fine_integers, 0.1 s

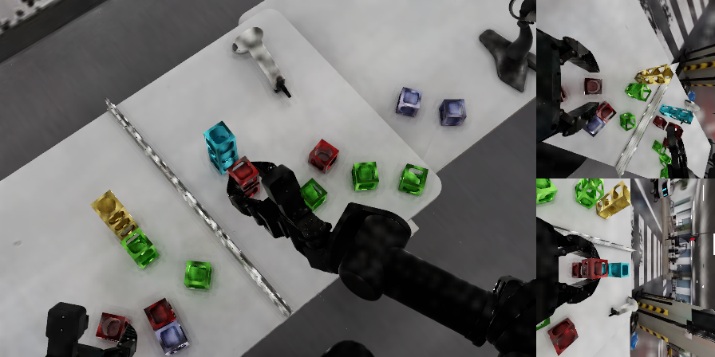R 505 -218 99, 86 -3 -50, -4 -100 0, 44. L 446 150 73, 36 -45 -82, -78 -63 1, 73. Camera 153 16 1167, 28 -23 -93, -64 -77 0
50489,-21830,9943,27035,-491,15563,4434,44550,15031,7327,25028,-11881,7803,7288

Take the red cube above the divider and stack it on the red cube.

50821,-22265,9672,26985,-823,15420,0,44558,15027,7128,25025,-11900,7777,7375
